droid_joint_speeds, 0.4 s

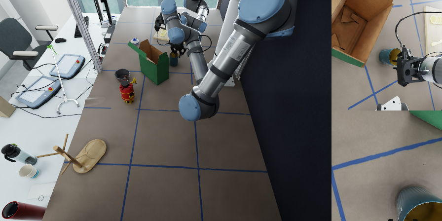R joints 22 -59 108 -96 104 0, 321 -114 88, 0 0 -100, 96 -27 0, 30. L joints -46 -124 -122 -90 -141 -57, 360 95 369, -15 -48 -87, -28 -82 50, 30. Camera 397 1103 1008, 1 -57 -82, -100 -3 1

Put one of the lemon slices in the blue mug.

[0.03, 0.02, 0.12, -0.15, 0.02, -0.02, 0.61, 0.00, 0.00, 0.00, 0.00, 0.00, 0.00, 0.66]
